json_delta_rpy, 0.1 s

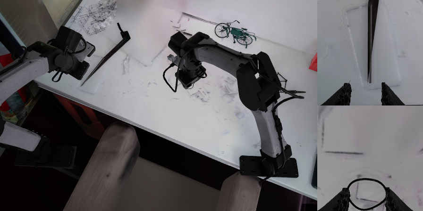R 311 -116 33, -2 -2 -100, 68 -74 0, 39. L 311 294 115, 39 -5 -92, -47 -87 -15, 33. Camera -191 -27 973, 39 3 -92, 5 -100 -1

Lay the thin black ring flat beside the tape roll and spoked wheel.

{"right": {"grip": 0.30}}
